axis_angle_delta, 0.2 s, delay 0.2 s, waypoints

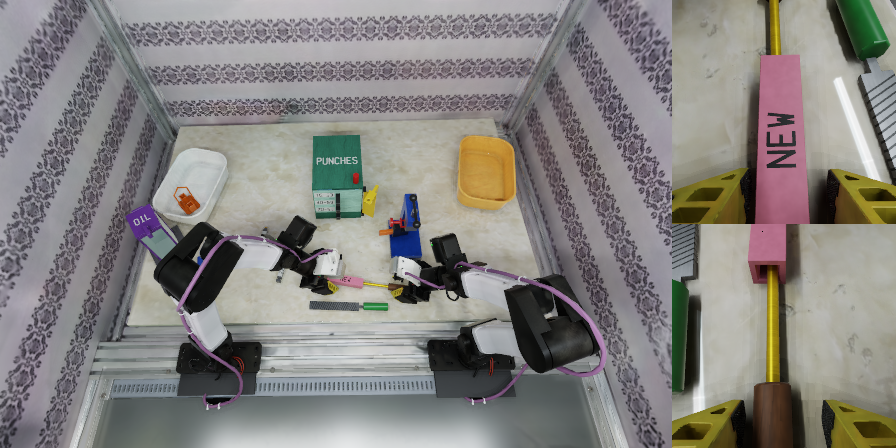R 178 -141 16, 13 71 -70, 98 -18 1, 39. L 195 19 13, -16 -72 -68, -98 21 0, 40. Camera -162 3 957, 49 1 -87, -1 -100 -2

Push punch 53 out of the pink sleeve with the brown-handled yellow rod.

right position: 0.0 0.4 0.0; rotation: -0.77 0.63 0.04 0.8; gripper: 4.0
left position: 0.5 1.0 1.0; rotation: 0.51 0.16 0.85 1.2; gripper: 4.0
